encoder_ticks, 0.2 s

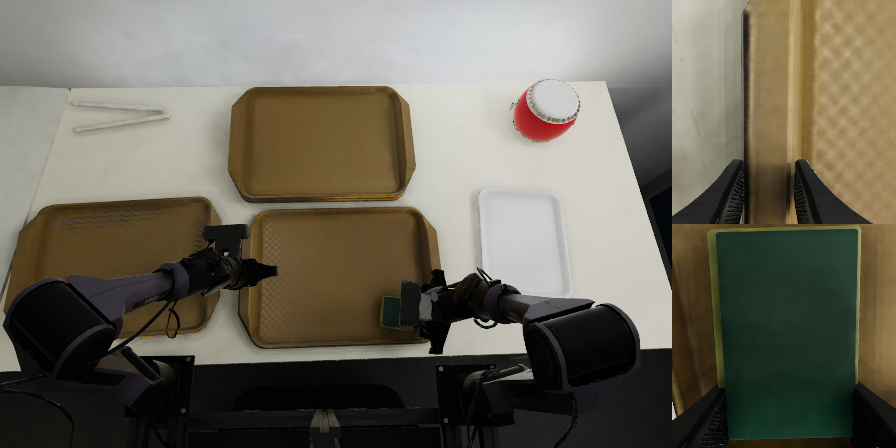R joints 9 92 -15 48 20 -115, 147 -209 21, 3 24 -97, 100 -8 1, 56. L joints -39 92 -30 20 18 -59, 220 165 38, 26 -8 -96, 7 -99 10, 27. Camera -12 -13 942, 36 -1 -93, 3 -100 2
2145,3091,1873,2598,2275,742,56,1601,3096,1709,2277,2248,1376,27

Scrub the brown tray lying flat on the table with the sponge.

2149,3014,1848,2432,2349,925,16,1601,3096,1709,2277,2248,1376,0
